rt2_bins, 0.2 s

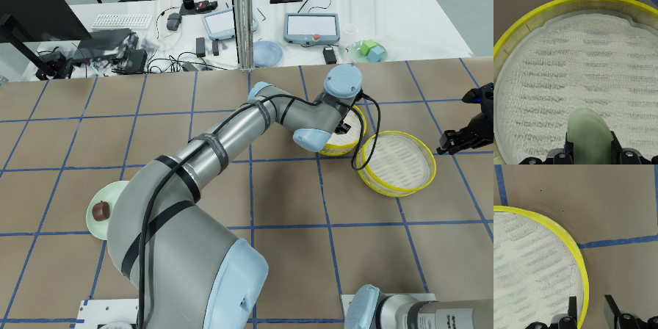R 506 -599 118, 1 0 -100, -7 -100 0, 30. L 645 -283 57, 24 -21 -95, -66 -75 0, 33. Camera 224 -16 693, 41 3 -91, -2 -100 -5

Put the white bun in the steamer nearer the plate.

0 127 129 111 128 128 128 168 128 128 128 128 128 128 92
